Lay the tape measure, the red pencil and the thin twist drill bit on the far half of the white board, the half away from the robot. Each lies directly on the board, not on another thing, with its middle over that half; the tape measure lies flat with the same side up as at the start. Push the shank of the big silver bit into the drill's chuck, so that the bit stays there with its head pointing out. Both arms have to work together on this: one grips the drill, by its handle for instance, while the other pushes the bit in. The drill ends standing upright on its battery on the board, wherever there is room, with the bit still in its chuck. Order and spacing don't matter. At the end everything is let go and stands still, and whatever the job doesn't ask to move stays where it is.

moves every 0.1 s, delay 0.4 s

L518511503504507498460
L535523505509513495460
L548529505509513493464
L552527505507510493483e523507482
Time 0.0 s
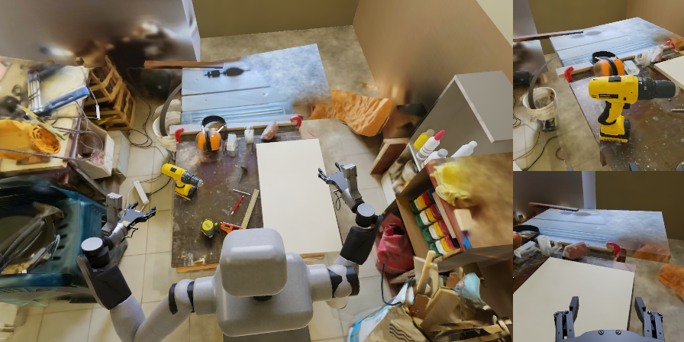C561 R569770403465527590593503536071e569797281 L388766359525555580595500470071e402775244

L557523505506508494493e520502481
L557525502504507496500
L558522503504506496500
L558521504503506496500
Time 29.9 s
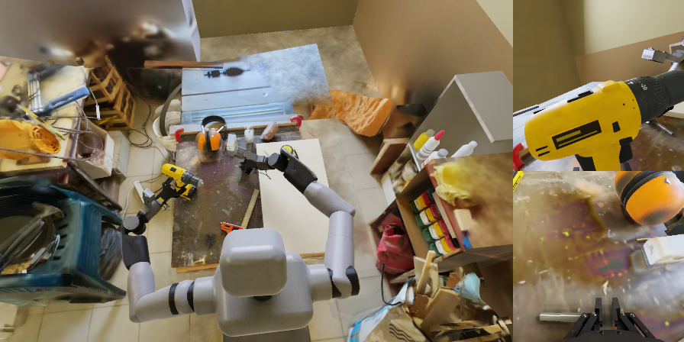C561 R475809428436569534531483593012e571757346 L412790400560507580578517440055e397778270

R498460500 L500458501
R498470501 L498462502504500500490
R498486501 L499478502504500500490
R498496500 L500489501
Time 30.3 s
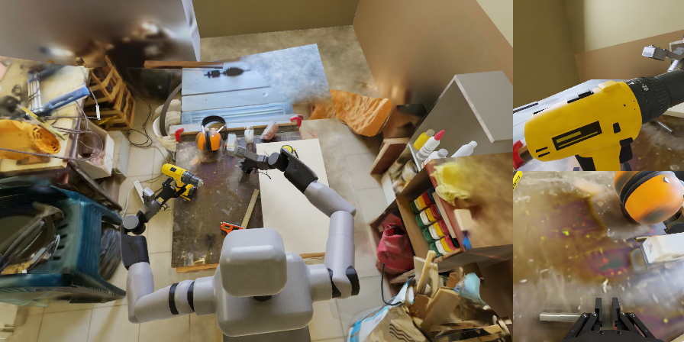C561 R475806427437570534532484593012e572755346 L412789399560510579578515439055e396777269

R498497499 L500489501
R499497499 L500488501
R499497500 L500488502
R498497500 L499490502
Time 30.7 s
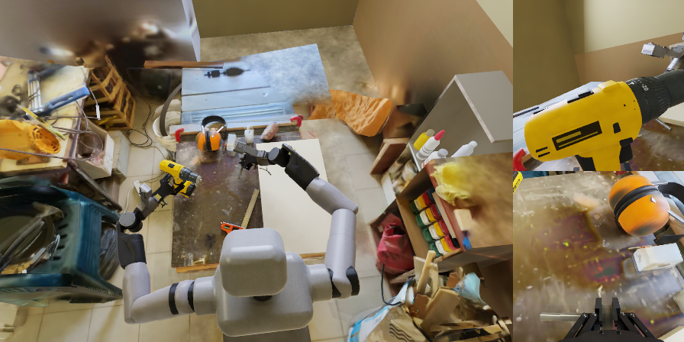C561 R475799428437569534532483593012e573753347 L412783400560509579578516439055e394775269

R499497500 L499493501
R499498500 L499496500
L500498500
hold
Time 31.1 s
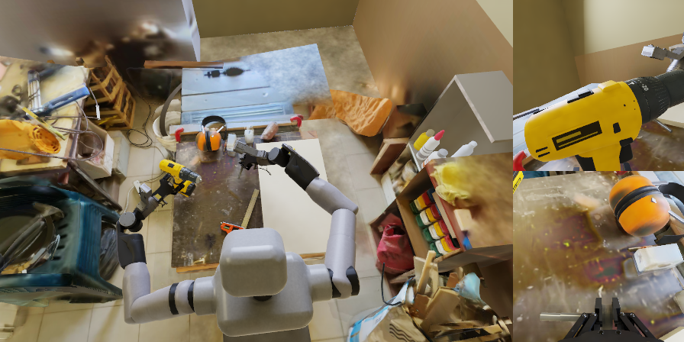C561 R475799428436569534532483593012e573753347 L412781400560508580578517440055e394775269

hold
hold
R512490500499504501490 L515494503498498501490
R524480501498509503490 L530487506497497501490
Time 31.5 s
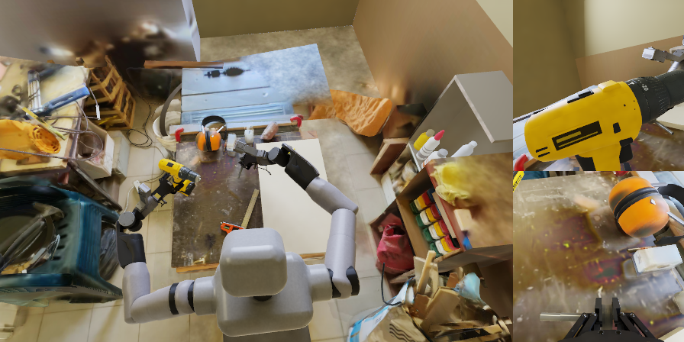C561 R475798428436569534532483593012e575753346 L412780400560507580578517440055e394776268

R540473503499513504490 L547484506497497501490
R549474502499515504490 L553488508497495501490
R556475502499516503490 L557491507497494501490
R558478501499516502490 L557491507498493501490
R559480502500515502490 L557491508499492500490e527523511
R559482502501515502490 L558491509500493500490e533525516
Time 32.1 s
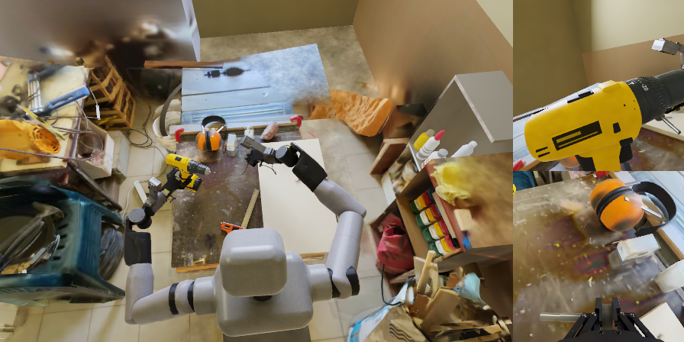C561 R488788428439567543547487587012e583754342 L425775404553512584583515446055e397778268

R561484501500516501490e524508475 L559492509500493499490
R561484500500515501490 L559492509501492500490
R560485501501515502490 L560495508501492500490
R562486501501516501490 L561496508501492499490
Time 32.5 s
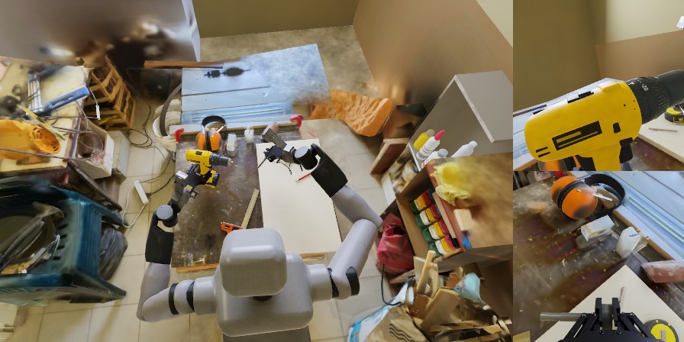C561 R511779430448565555566489574012e596755334 L446773408541515590589514457055e406785272

R561487500500516500490 L560498508501492499490
R561486501500516500490 L560500508502492500490
R561486501501516501490e519492480 L560504508502492501490
R561487500501517501490e519490480 L560506508502493501490
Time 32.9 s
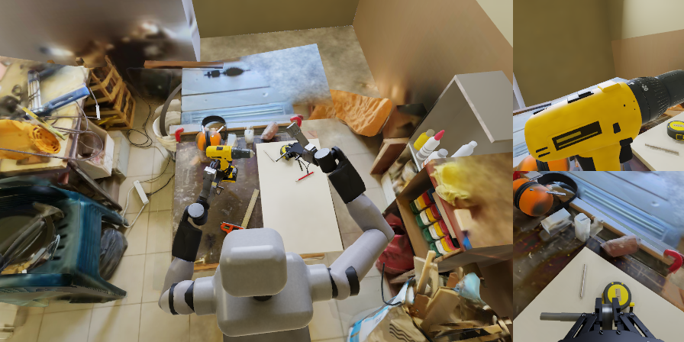C561 R535771430460564566581490558012e604757325 L466772413527516595595514471055e422792279

R563486500501518500490 L559509507503494501490
R559485499500518500490 L558511506504494501490
R541488498500516501490 L551514504504496501490e526494517
R523490498500513502490e501498499 L544515502504497502490e514494518
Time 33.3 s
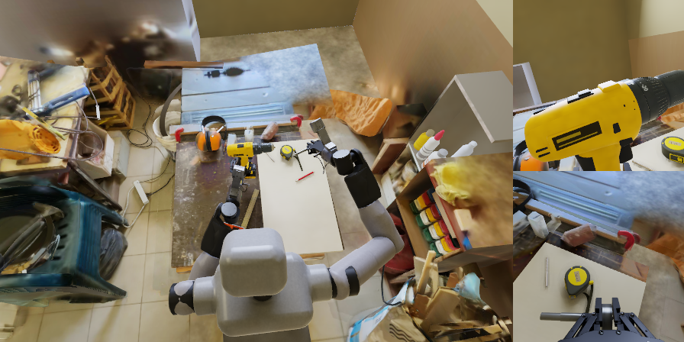C561 R559765431475563574592492538012e609757319 L487775417514514598598515484055e441795286

R498497497500507501490e500498502 L529511502504498504490
R485499497 L523509500503500502490
R475502497 L513507499503501502490
R475502497 L507506499502501502490e488497512
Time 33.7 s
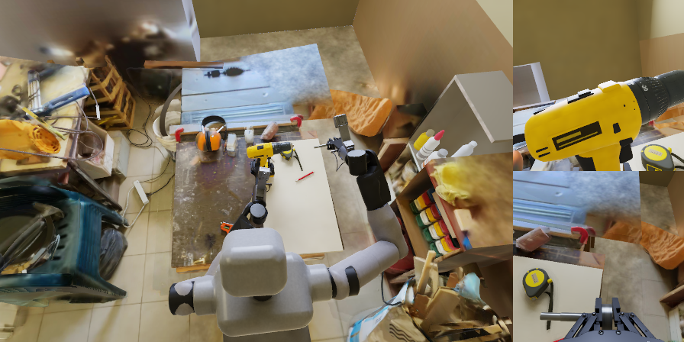C561 R576760430491563577598494516012e611757316 L504782419505510599599515494055e454795291

R484501498e501494503 L505502498e487498512
R494501499e506490499 L506501498502502503490
R503499500 L505501498
L505501498
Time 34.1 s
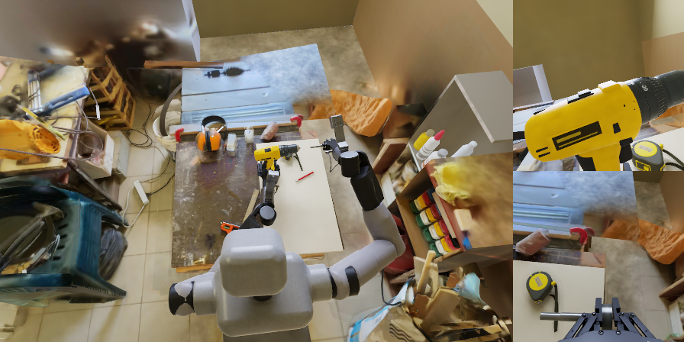C561 R570760429494562578599493513012e610757317 L509786420504508600599514495055e455793294

L505501498
L505501498
L504501498
L503501499
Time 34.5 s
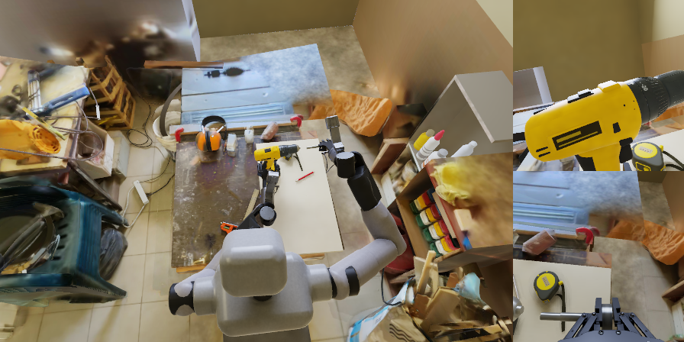C561 R568760429493562578599493514012e610756318 L509786420504507600599515494055e452793296

L502501499
hold
hold
hold
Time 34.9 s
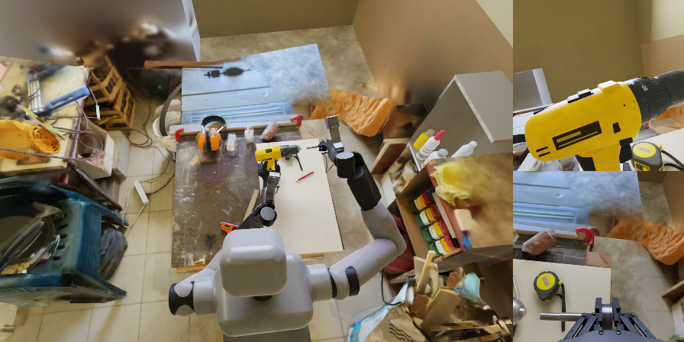C561 R568760429493562578599493514012e610756318 L510786419505507600598517494055e452793296

hold
R498500501
R495500501500499499490
R492500501e505488502
R492501500e507485501
R496499501
R494499501500500498490
R495499500e502492502
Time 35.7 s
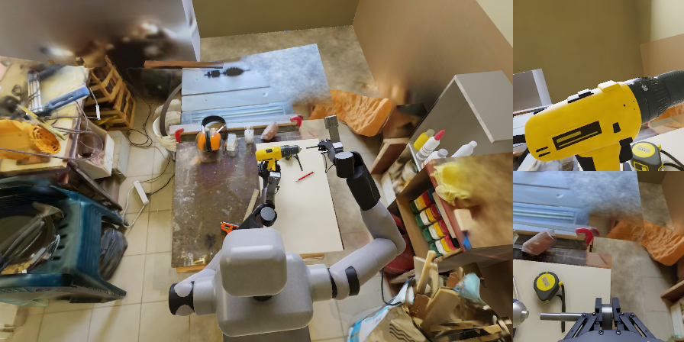C561 R566760429493562578599493515012e610755319 L510786419505507600598517494055e452793296

R496500500e504491500
R501499500
R500500500
hold
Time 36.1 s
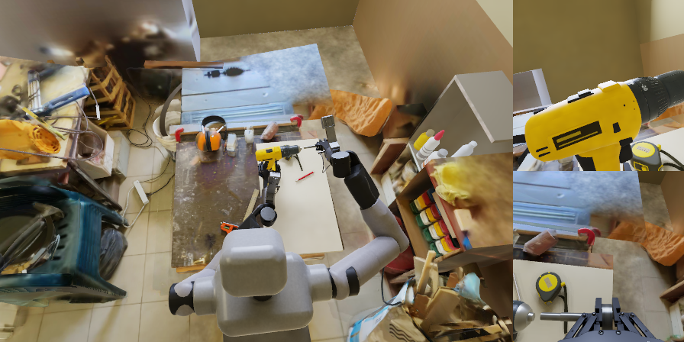C561 R564760429494563578599491515012e611752319 L510786419505507600598517494055e452793296

hold
R498500500
R496500499
R495500499e504490500
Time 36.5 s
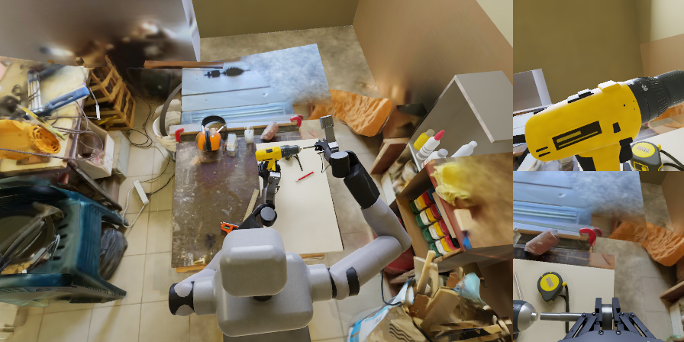C561 R564760429495562578599491514012e612750319 L510786419505507600598517494055e452793296

R493500499e505488500
R497498500
R495499500
R497499500
R497500499e502495499
Re503495499
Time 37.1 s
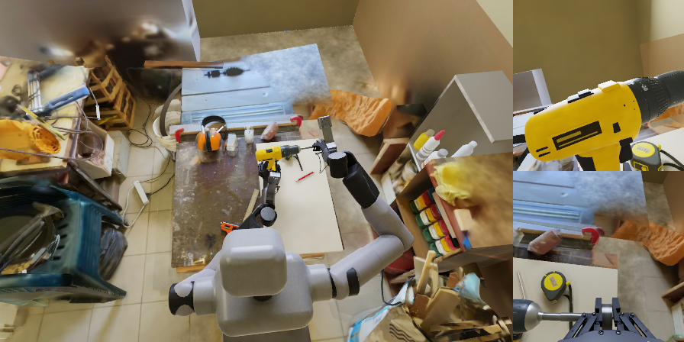C561 R562760429494563578599491515012e613748320 L510786419505507600598517494055e452793296

hold
hold
hold
hold
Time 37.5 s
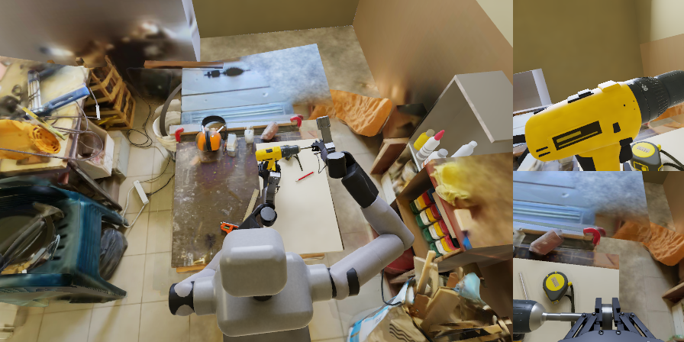C561 R561760428494563578599491514012e613747320 L510786419505507600598517494055e452793296

R496500500
R493500499
R490501499
R489501499
R489501499e500493503
R489500499e501492503
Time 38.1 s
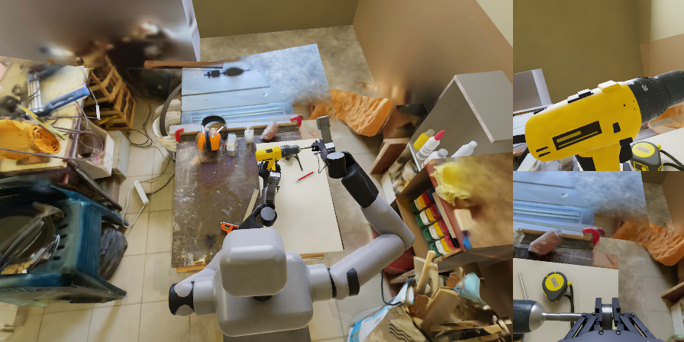C561 R560760428495562578599491514012e613747320 L510786419505507600598517494055e452793296

R496499500
R498499500
hold
hold
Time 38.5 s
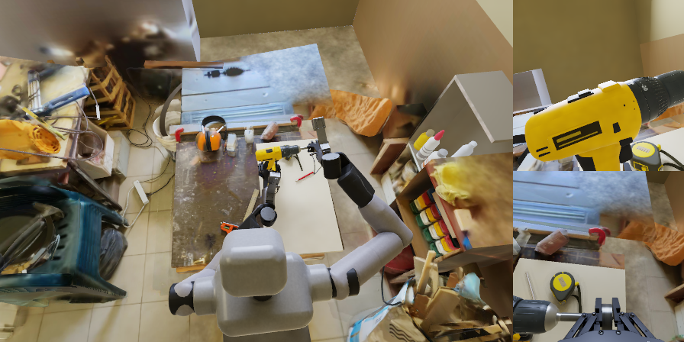C561 R556760428495563578599491514012e612746322 L510786419505507600598517494055e452793296

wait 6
R499500499500499501527 L500500500500500500517
R499500499500499501527 L500500500500500500517
R500500500500500500521 L500500500500500500515
R504501501500501499505 L498500501
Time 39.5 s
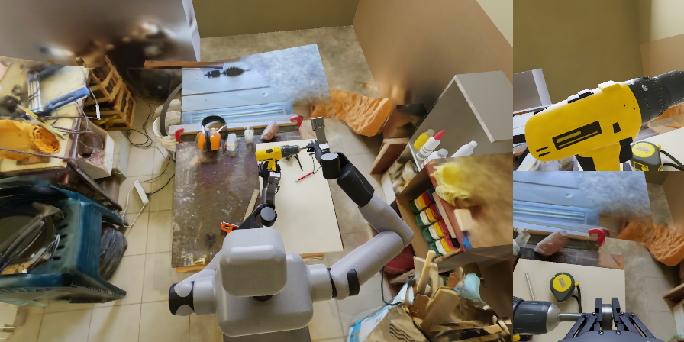C561 R556760428495562578599490514012e612745322 L510786419505507600598517494055e452793296

R502501500 L498500501
R502501500 L498500501
R502501500 L498500501
R502495494 L497499491
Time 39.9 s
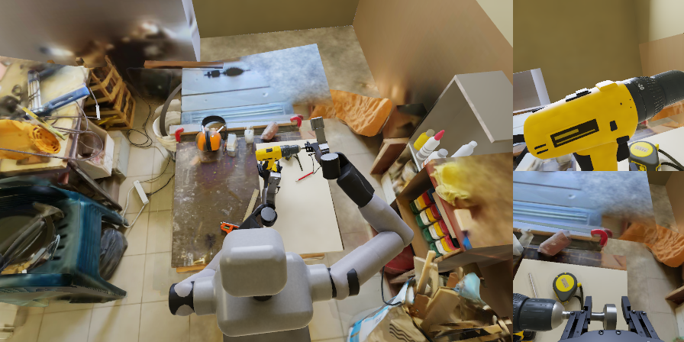C561 R555760428493562578598491515038e613745322 L511786419506507600598517493070e452793296

R502490487 L497498481
R501484482 L499499472
R501481481 L500499469e484504489
R502477476 L500499465e482504488
R502473472e514477485 L500498463
R502481483e510482489 L501500476
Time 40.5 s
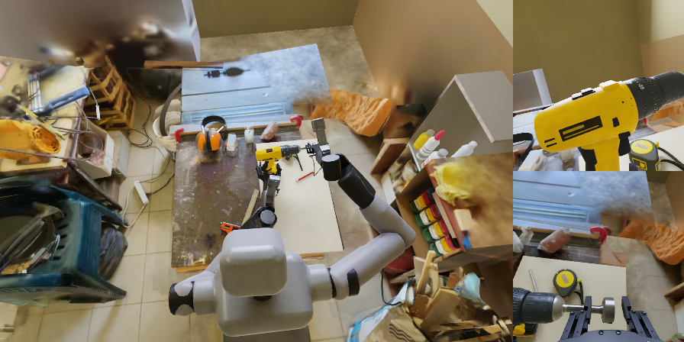C561 R556758423494563577599491515038e614743320 L509785413505506600598517494070e450794292

R503490495 L501501491
hold
hold
hold
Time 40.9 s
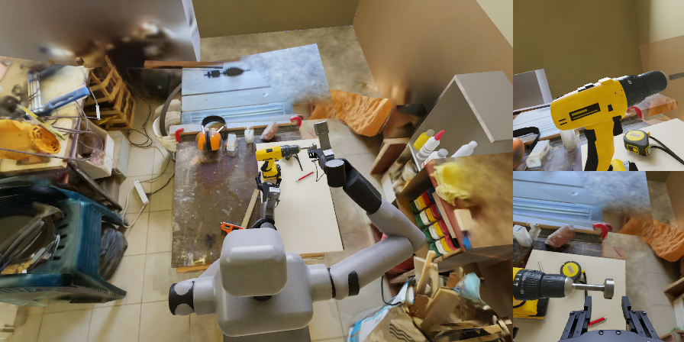C561 R556750414494562578598491515038e618739316 L509785401505507600598517494070e445796287

hold
hold
hold
hold
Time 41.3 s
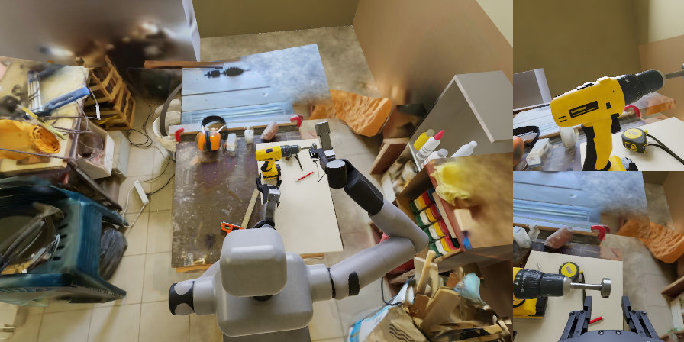C561 R557750414494562578598491515038e618737315 L509784401505507600598517494070e445796286

hold
hold
hold
hold
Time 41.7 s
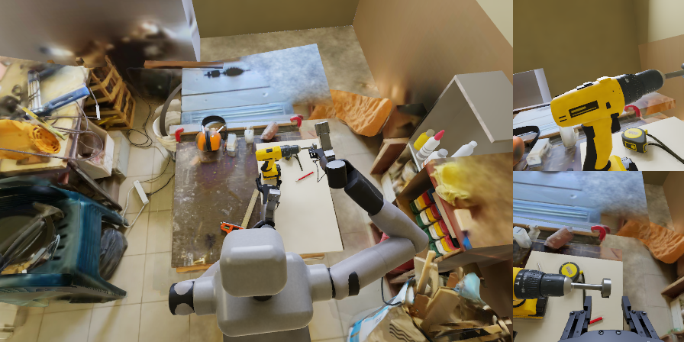C561 R556749414494562578598491515038e618737315 L509784401505507600598517494070e445796286

hold
hold
hold
hold
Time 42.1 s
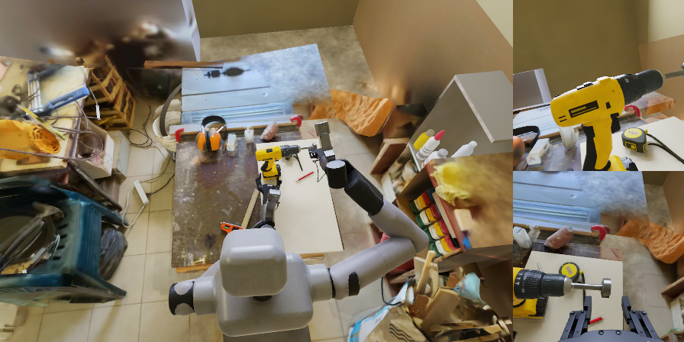C561 R556749414494562578598491515038e618737315 L509784401505507600598517494070e445796286

hold
hold
hold
hold
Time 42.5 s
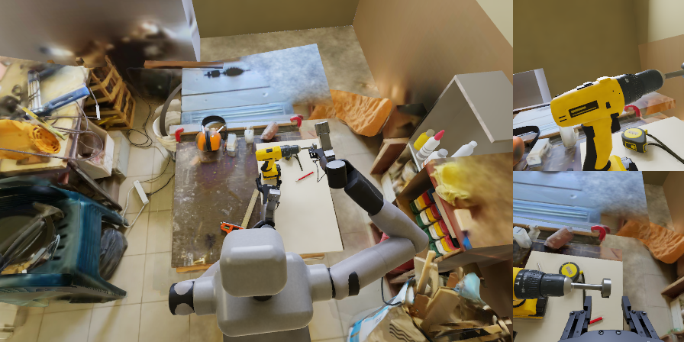C561 R556749414494562578598491515038e618737315 L509784401505507600598517494070e445796286

done
